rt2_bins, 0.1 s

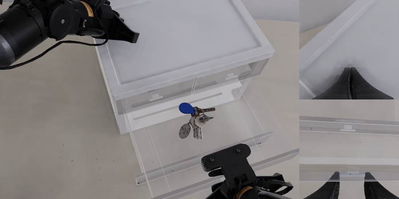R 143 -164 113, 39 5 -92, 39 -91 12, 29. L 438 89 243, 63 -32 -70, -45 -89 0, 0. Camera 7 -19 697, 48 4 -88, 9 -100 0

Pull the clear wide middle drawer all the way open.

0 128 128 128 128 128 128 255 128 128 128 128 128 128 255
